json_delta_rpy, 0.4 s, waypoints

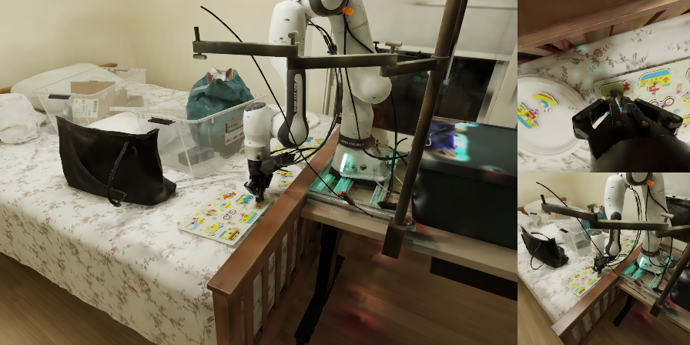R 249 292 32, -5 2 -100, 25 97 0, 12. Camera -228 1201 718, 41 -77 -49, -88 -47 0

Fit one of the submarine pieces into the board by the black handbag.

{"arm": {"position": {"x": 0.1, "y": 0.1, "z": -2.1}, "rotation": {"roll": 0.0, "pitch": -0.1, "yaw": 0.1}, "grip": 0.00}}
